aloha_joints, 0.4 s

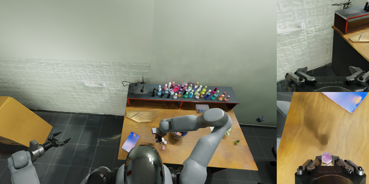R joints 50 57 -114 119 63 -32 -22, 326 -118 73, -2 17 -98, 99 14 0, 26. L joints 135 -39 -113 -91 -41 24 75, 307 589 284, 73 -39 -57, -47 -88 0, 102. Camera -69 2 1272, 62 2 -78, 0 -100 -3
[2.354, -0.685, -1.967, -1.591, -0.709, 0.416, 1.311, 1.00, 0.874, 1.002, -1.995, 2.075, 1.096, -0.555, -0.386, 0.25]

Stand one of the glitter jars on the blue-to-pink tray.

[2.354, -0.685, -1.967, -1.591, -0.709, 0.416, 1.311, 1.00, 0.855, 1.187, -1.948, 2.027, 1.137, -0.487, -0.387, 0.00]
